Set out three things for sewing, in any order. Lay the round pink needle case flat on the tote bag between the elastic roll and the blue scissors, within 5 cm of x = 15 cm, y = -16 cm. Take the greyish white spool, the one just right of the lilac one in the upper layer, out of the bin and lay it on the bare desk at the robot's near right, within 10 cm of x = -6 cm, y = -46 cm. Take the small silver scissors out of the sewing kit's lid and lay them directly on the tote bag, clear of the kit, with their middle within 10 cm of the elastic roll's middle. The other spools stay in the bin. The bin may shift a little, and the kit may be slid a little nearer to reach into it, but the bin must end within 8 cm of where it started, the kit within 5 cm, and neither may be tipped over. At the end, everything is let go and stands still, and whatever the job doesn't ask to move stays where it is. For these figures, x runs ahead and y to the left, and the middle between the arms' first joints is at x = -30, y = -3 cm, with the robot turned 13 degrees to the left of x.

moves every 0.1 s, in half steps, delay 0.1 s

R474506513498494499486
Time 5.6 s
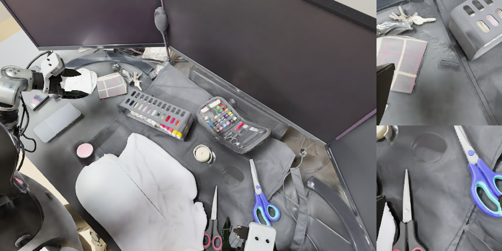C563 R532656265511561578597510478082e483632217 L416652366572559535545499410082e370647320

R449512526497488497486
R430512536495482496492
R425506542497480495500
R423508541495482496500
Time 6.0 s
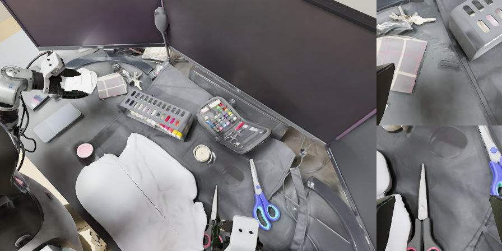C563 R523659268506564577598509485068e480635215 L416652366572559535545499410082e370647320

R445506530498488499500
R446508529497488497500
R439512531497484497500
R423518536494480498500
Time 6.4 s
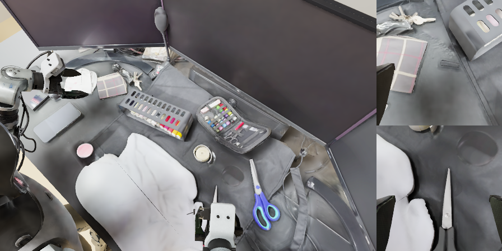C563 R513660274501566576600506493068e478638214 L416652366572559535545499410082e370647320

R443514526496486499500
R440514527494488501500
R435518530494486501500
R422518537494482498500
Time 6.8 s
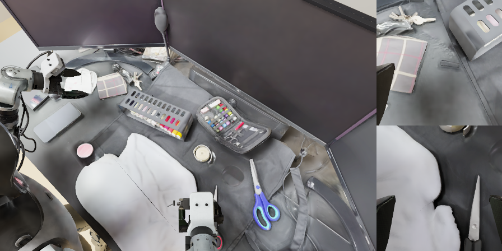C563 R503662279496568573600504502068e478640215 L416652366572559535545499410082e370647320

R442514525496486499500
R440516527496486499500
R435518530494484501500
R422520537493482499500
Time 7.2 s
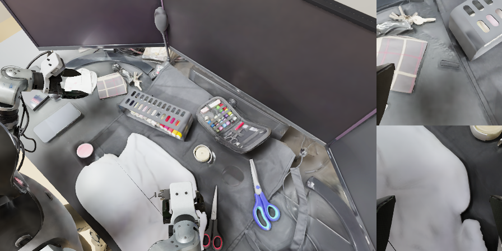C563 R492665284491570571599502511068e478642218 L416652366572559535545499410082e370647320

R440518524493486499500
R440520521493486499500
R433520526493484499500e511508537
R421522534493482499500e512512553
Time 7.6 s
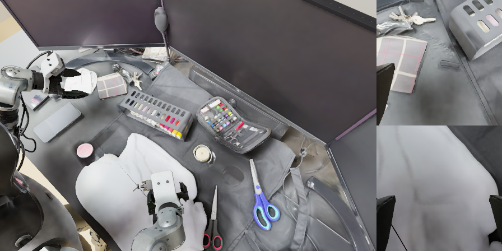C563 R482667290486572568598500520068e479645224 L416652366572559535545499410082e370647320

R437520521492486501500
R437522518492486501500
R433522523490484500500
R419524530491480498500
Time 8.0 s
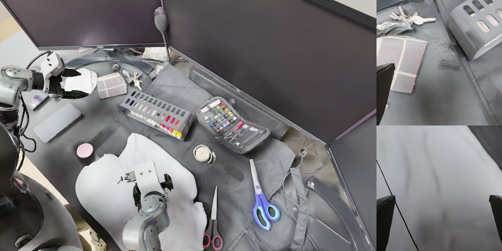C563 R471669295481574565596499528068e481646232 L416652366572559535545499410082e370647320

R438522517489484501500
R433524516488484503500
R428522522490482500500
R413524528490478500500
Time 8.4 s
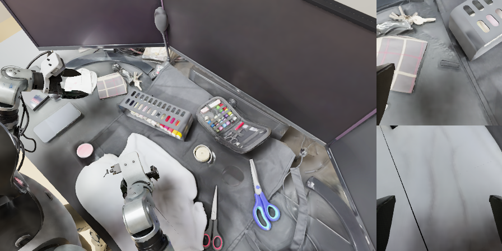C563 R461671301478576561593498537068e482646242 L416652366572559535545499410082e370647320

R436522516490484500500
R441522517490484500500
R434520524491482498500e485494557
R421520531491478498500e479490571
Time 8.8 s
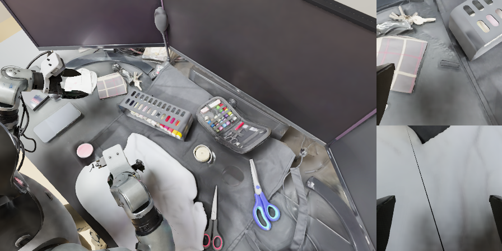C563 R450674305473579555589498546068e480647252 L416652366572559535545499410082e370647320

R441518519491486498500
R438518520493486499500
R433518526494484498500e476482555
R424518534494480495500e473472566
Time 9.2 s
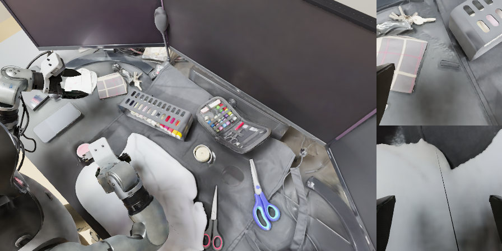C563 R439677310469581549584500554068e476646262 L416652366572559535545499410082e370647320

R447516524494486495500
R441518522494486498500
R436518528494484498500
R428516535495482496500e457468557
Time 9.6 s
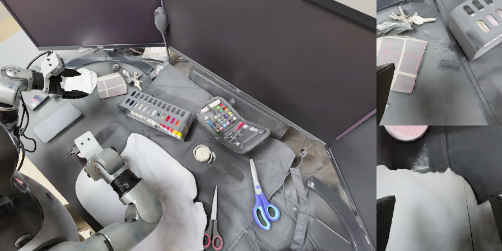C563 R428680315466584543579501562068e472642271 L416652366572559535545499410082e370647320

R450514527497488495500e468468543
R455514521497490497500
R455512518496490499500
R458508520500490497500
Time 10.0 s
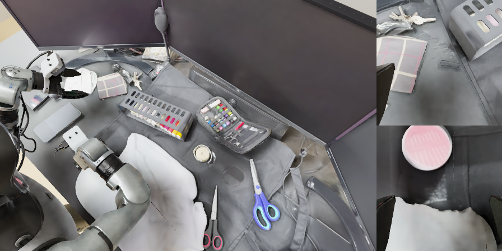C563 R419682319464586537574502567068e466638278 L416652366572559535545499410082e370647320

R469506519500492497500
R475504516500492497500
R476502514500494497500
R478502511501494498500
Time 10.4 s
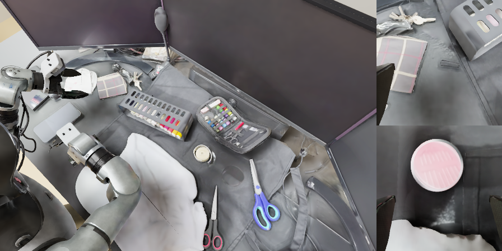C563 R415684322463586535571502570068e461636282 L416652366572559535545499410082e370647320

R481500511501494498500
R481498511501494498500
R478500511501494498500
R482500506
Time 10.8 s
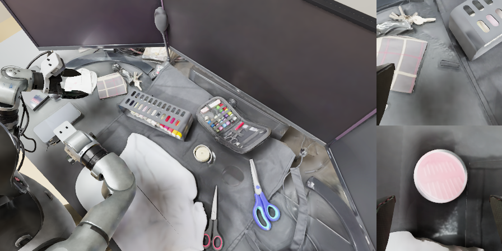C563 R412684323463587533570502572068e458634283 L416652366572559535545499410082e370647320

R489498504
R493496502
R493496502
R493496502
R493496502
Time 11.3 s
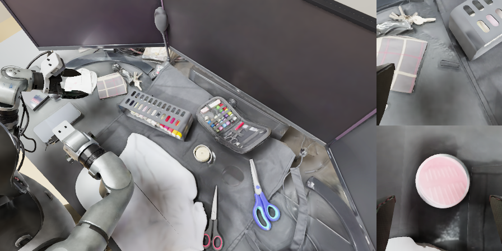C563 R411685324463587533569502572068e457634284 L416652366572559535545499410082e370647320

R493496502
R496498502
hold
hold
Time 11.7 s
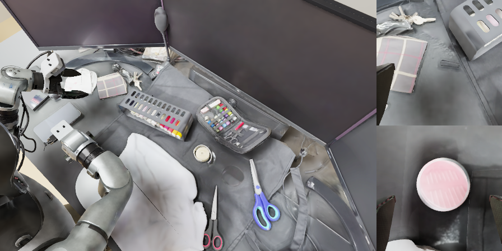C563 R410684324463587533569502573068e456634284 L416652366572559535545499410082e370647320

hold
R495516506
R494530511
R496534515
R498532512
